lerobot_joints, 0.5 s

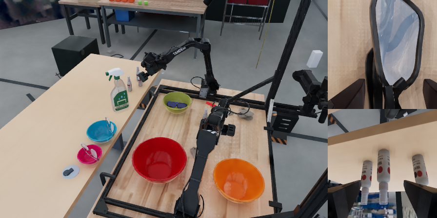R joints -74 105 70 -17 24 26, 466 -401 135, 67 -24 -71, 33 94 -1, 73. L joints -8 139 112 -41 -4 -6, -66 -92 31, 1 -37 -93, -100 1 -1, 39. Camera -33 887 981, 21 -74 -64, -96 -27 0
{"right_j1.pos": -74.3, "right_j2.pos": 104.8, "right_j3.pos": 70.4, "right_j4.pos": -16.5, "right_j5.pos": 24.5, "right_j6.pos": 26.2, "right_grip.pos": 91, "left_j1.pos": -7.6, "left_j2.pos": 139.3, "left_j3.pos": 112.4, "left_j4.pos": -40.6, "left_j5.pos": -3.6, "left_j6.pos": -6.4, "left_grip.pos": 49}

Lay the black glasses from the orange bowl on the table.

{"right_j1.pos": -74.3, "right_j2.pos": 104.8, "right_j3.pos": 70.4, "right_j4.pos": -16.5, "right_j5.pos": 24.5, "right_j6.pos": 26.2, "right_grip.pos": 93, "left_j1.pos": -7.6, "left_j2.pos": 140.0, "left_j3.pos": 111.5, "left_j4.pos": -39.0, "left_j5.pos": -3.6, "left_j6.pos": -6.4, "left_grip.pos": 73}
